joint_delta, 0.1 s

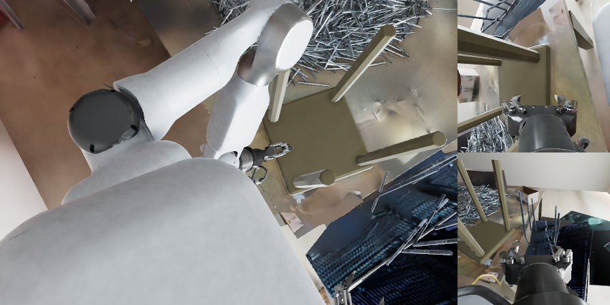R joints -123 66 69 136 30 -26 -26, 301 -316 755, 78 24 -58, 29 -96 -1, 88. L joints 160 82 -53 -120 -84 30 -77, 330 81 571, 66 -12 -74, -72 14 -67, 88. Camera 96 -2 1627, 9 15 -98, 87 -50 0

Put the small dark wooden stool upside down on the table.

L475487490438475514462500
